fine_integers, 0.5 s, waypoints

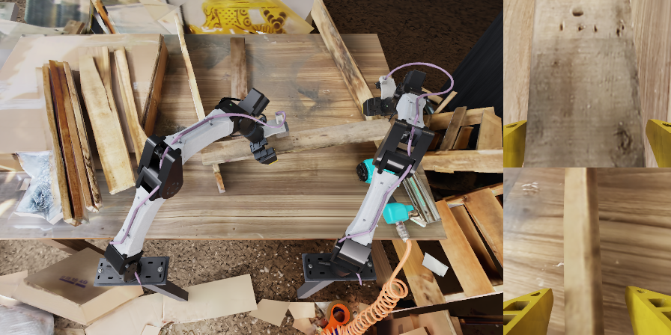R 563 -525 83, 62 14 -77, 16 -99 -4, 59. L 378 -120 106, 6 -55 -83, -99 -16 3, 94. Camera -162 -50 903, 50 0 -87, -2 -100 -1
56269,-52517,8303,-28645,-2075,-10141,5931,37788,-12049,10628,20409,-17250,5871,9372

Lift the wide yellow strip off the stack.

53917,-50643,15625,-28539,-2566,-10635,6046,36730,-9577,18601,20832,-16809,6171,9398
